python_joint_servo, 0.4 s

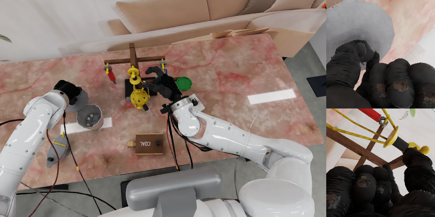R joints -62 -46 25 -102 13 -3 -44, 497 -36 277, 32 91 25, -95 32 3, 35, tips 7 -122 201, 6 -171 199, 8 -122 130, 21 -121 123, 31 -118 111. L joints 61 -40 -52 -92 67 -9 -32, 543 305 135, 4 1 -100, 100 -6 4, 18, tips -3 126 187, -7 162 189, -1 122 125, 9 123 120, 18 125 100. Camera 78 -32 914, 40 -7 -91, -17 -99 0
right.servo_j([-1.083, -0.811, 0.432, -1.779, 0.221, -0.048, -0.767])
right.gripper.move(0.035)
right.move_thumb(0.007, -0.122, 0.201)
right.move_index(0.006, -0.171, 0.199)
right.move_middle(0.008, -0.122, 0.130)
right.move_ring(0.021, -0.121, 0.123)
right.move_little(0.031, -0.118, 0.111)
left.servo_j([1.072, -0.694, -0.905, -1.606, 1.172, -0.163, -0.564])
left.gripper.move(0.018)
left.move_thumb(-0.003, 0.126, 0.187)
left.move_index(-0.007, 0.162, 0.189)
left.move_middle(-0.001, 0.122, 0.125)
left.move_ring(0.009, 0.123, 0.120)
left.move_little(0.018, 0.125, 0.100)

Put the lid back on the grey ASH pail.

right.gripper.move(0.037)
left.servo_j([1.172, -0.588, -0.893, -1.792, 1.148, -0.203, -0.516])
left.gripper.move(0.000)
